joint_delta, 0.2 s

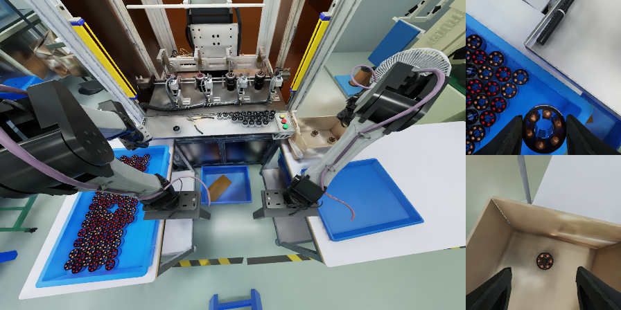R joints -42 127 84 -10 15 18, 375 -622 48, 26 -59 -77, -91 -42 2, 52. L joints 31 84 36 -11 -6 -7, 265 414 60, 37 35 -86, 65 -76 -3, 34. Camera -87 0 565, 47 -1 -88, -2 -100 1

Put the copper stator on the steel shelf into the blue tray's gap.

R499580494598509512499 L671451425555580610495
